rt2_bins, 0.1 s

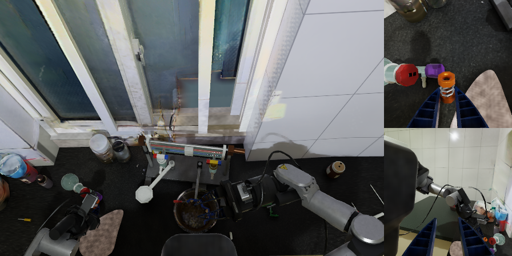R 242 -35 400, -30 94 15, 95 29 6, 30. L 323 375 100, 59 -13 -80, -42 -89 -17, 19. Camera 45 -24 1316, 45 1 -89, -1 -100 -2

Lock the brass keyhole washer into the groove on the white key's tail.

0 128 128 128 128 128 128 179 131 127 128 128 126 128 255
